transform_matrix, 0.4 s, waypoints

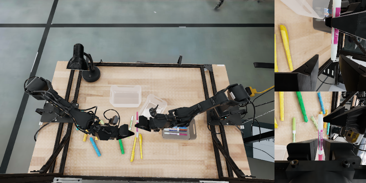R -106 24 153, 1 85 -53, -3 53 85, 9. L -151 58 161, 2 -86 -51, -1 -51 86, 25. Camera -321 27 1023, 43 0 -90, 2 -100 1
right matrix: -1.000 -0.025 0.011 -0.106 -0.004 0.529 0.849 0.024 -0.027 0.848 -0.529 0.153; gripper: 0.009
left matrix: 1.000 -0.013 0.017 -0.151 0.008 -0.508 -0.862 0.058 0.020 0.861 -0.507 0.161; gripper: 0.025

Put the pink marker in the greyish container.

right matrix: -0.879 -0.476 0.021 -0.102 -0.352 0.678 0.645 -0.055 -0.321 0.560 -0.764 0.141; gripper: 0.000
left matrix: 0.985 -0.128 0.114 -0.147 -0.050 -0.851 -0.523 0.077 0.164 0.510 -0.845 0.124
